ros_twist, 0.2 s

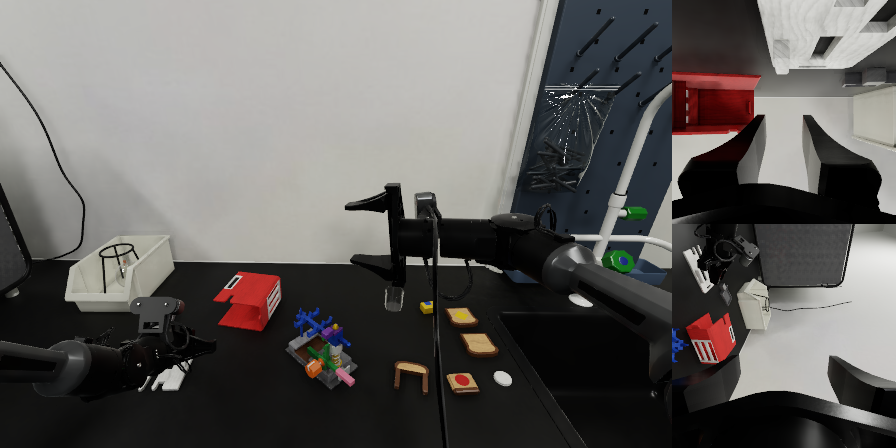R 466 -49 317, 38 92 -14, 7 12 99, 85. L 510 296 65, 90 4 -44, -4 100 0, 27. Camera -1 -16 531, 92 0 -39, 0 -100 0

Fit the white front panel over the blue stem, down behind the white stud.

right_twist: {linear: {x: 0.000, y: 0.000, z: 0.000}, angular: {x: 0.00, y: 0.00, z: 0.00}}
right_gripper: {position: 0.085}
left_twist: {linear: {x: -0.001, y: 0.001, z: -0.008}, angular: {x: 0.00, y: 0.00, z: 0.00}}
left_gripper: {position: 0.027}
